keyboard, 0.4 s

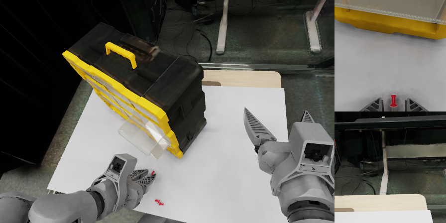R 173 448 229, 15 43 89, 98 2 -17, 119. L -184 612 135, 21 89 41, 89 0 -46, 22. Base. Camera 640, -17 85 51, 98 20 0

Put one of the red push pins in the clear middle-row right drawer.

L> d1 f4 w3
